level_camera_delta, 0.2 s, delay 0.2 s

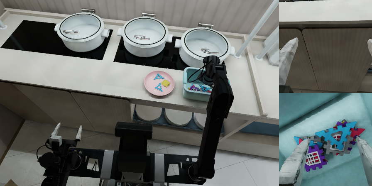R 410 816 568, 24 92 32, 79 1 -62, 68. L -336 782 281, 8 6 100, 99 6 -9, 99. Camera 894, 1 85 52, 100 -1 0

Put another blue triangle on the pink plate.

R499523499498526501499
